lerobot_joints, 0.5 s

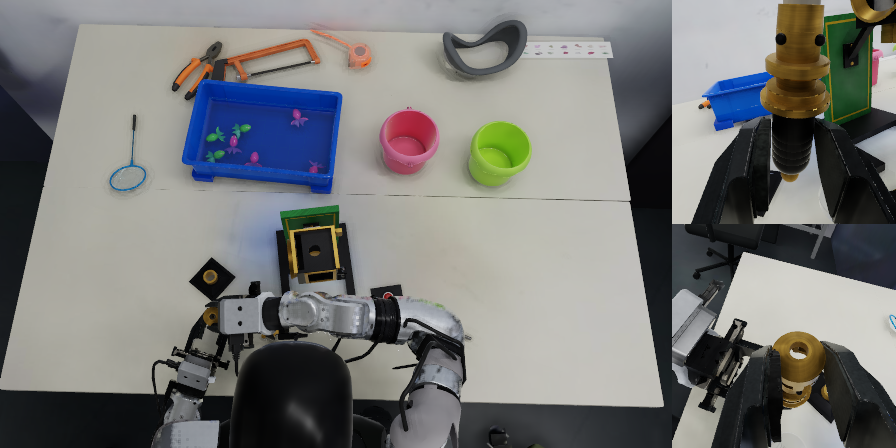R joints -69 -25 60 -23 46 39 8, 194 154 202, 2 91 -41, 97 9 24, 29. L joints 18 20 -7 12 -6 -56 -6, 208 166 114, 94 -28 17, -25 -95 -19, 25. Camera 24 -32 1079, 35 0 -94, 2 -100 1
{"right_j1.pos": -69.4, "right_j2.pos": -25.1, "right_j3.pos": 60.3, "right_j4.pos": -22.9, "right_j5.pos": 45.7, "right_j6.pos": 39.4, "right_j7.pos": 8.3, "right_grip.pos": 35, "left_j1.pos": 18.1, "left_j2.pos": 20.2, "left_j3.pos": -6.6, "left_j4.pos": 12.1, "left_j5.pos": -5.9, "left_j6.pos": -55.9, "left_j7.pos": -6.4, "left_grip.pos": 30}

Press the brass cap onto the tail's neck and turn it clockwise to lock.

{"right_j1.pos": -68.2, "right_j2.pos": -24.9, "right_j3.pos": 61.9, "right_j4.pos": -21.0, "right_j5.pos": 43.8, "right_j6.pos": 37.4, "right_j7.pos": 9.2, "right_grip.pos": 0, "left_j1.pos": 18.1, "left_j2.pos": 20.2, "left_j3.pos": -6.6, "left_j4.pos": 12.1, "left_j5.pos": -5.9, "left_j6.pos": -55.9, "left_j7.pos": -6.4, "left_grip.pos": 0}
